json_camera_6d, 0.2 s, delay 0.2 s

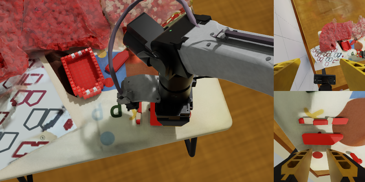R 70 35 733, 3 43 90, 3 -90 43, 34. L -361 -101 460, -4 -10 99, 100 -2 4, 94. Camera 703, 1 -39 -92
{"right": {"position": [0.070, 0.035, 0.733], "rotation": [-0.999, -0.012, 0.038, 0.027, -0.904, 0.426], "gripper": 0.034}, "left": {"position": [-0.361, -0.101, 0.460], "rotation": [-0.013, -0.995, -0.102, 0.999, -0.017, 0.035], "gripper": 0.094}}

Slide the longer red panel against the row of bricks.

{"right": {"position": [0.058, 0.041, 0.732], "rotation": [-1.000, 0.008, 0.020, 0.001, -0.910, 0.416], "gripper": 0.034}, "left": {"position": [-0.361, -0.101, 0.460], "rotation": [-0.013, -0.995, -0.103, 0.999, -0.017, 0.035], "gripper": 0.094}}
